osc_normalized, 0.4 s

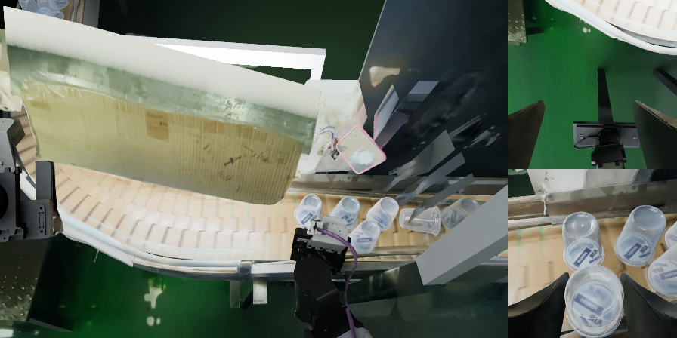R 313 -198 93, 94 -26 -23, -27 -96 1, 49. L 274 273 312, 46 2 -89, 0 -100 -2, 87. Camera 45 -46 811, 52 -4 -86, -7 -100 0

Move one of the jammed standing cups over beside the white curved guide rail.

[0.015, 0.357, 0.020, -0.035, -0.120, 0.047, 0.14, 0.000, 0.000, 0.000, 0.000, 0.000, 0.000, -1.00]
